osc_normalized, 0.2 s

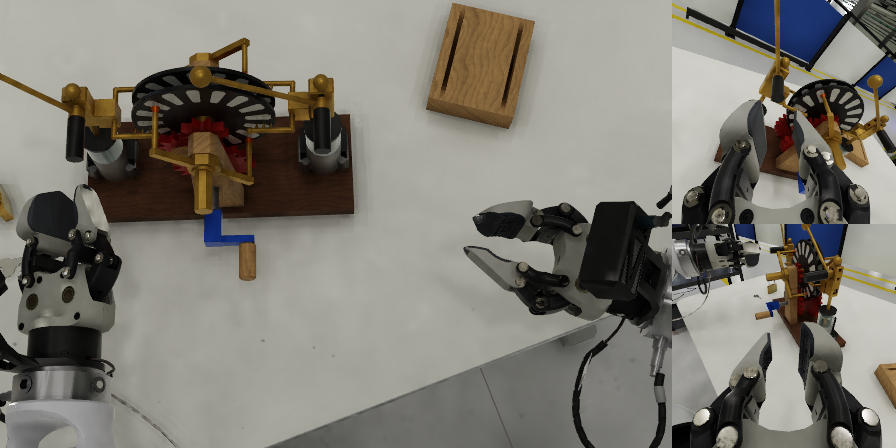R 396 -135 172, 57 82 3, 82 -57 0, 25. L 524 183 176, 97 -25 1, -22 -83 51, 26. Camera 204 50 925, 30 -9 -95, -29 -96 0

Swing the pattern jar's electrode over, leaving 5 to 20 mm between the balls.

[0.003, 0.000, 0.001, 0.000, 0.000, 0.000, 0.61, 0.094, -0.025, -0.010, 0.015, 0.004, -0.015, 0.58]
